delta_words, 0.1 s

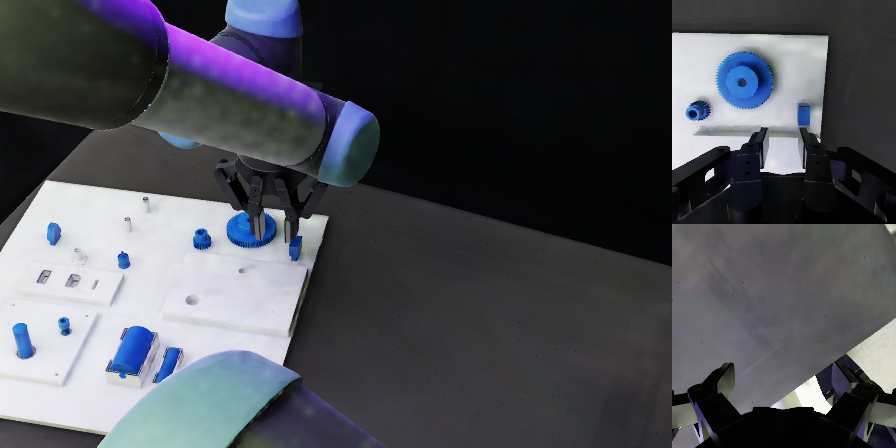R 316 601 571, -1 100 -1, 47 0 -88, 85. L -73 844 972, 0 100 0, 98 0 -18, 28. Camera 911, 0 66 76, 100 0 0

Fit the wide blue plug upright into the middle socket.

R right 0 L right 24 down 4 away 12 tipaway 0 open 1
